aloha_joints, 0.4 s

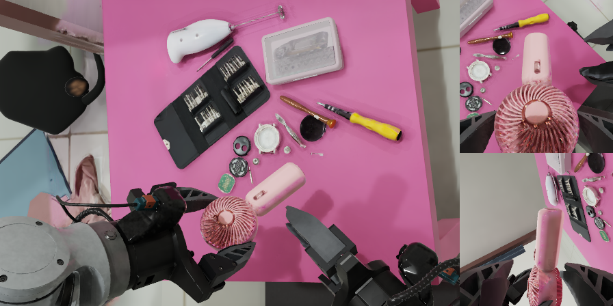R joints -118 -86 80 -72 84 41 31, 223 17 166, 61 77 -16, -45 17 -88, 49. L joints 117 -81 -79 -116 48 57 -61, 222 100 175, 14 -29 -95, -65 -75 13, 68. Camera 290 -201 701, 3 50 -87, 2 -87 -50
[2.044, -1.405, -1.382, -2.028, 0.841, 1.001, -1.072, 0.87, -2.061, -1.496, 1.401, -1.258, 1.463, 0.723, 0.534, 0.63]

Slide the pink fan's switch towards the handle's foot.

[2.133, -1.232, -1.464, -2.064, 0.962, 0.694, -1.147, 0.35, -2.196, -1.386, 1.425, -1.381, 1.524, 0.746, 0.568, 0.63]
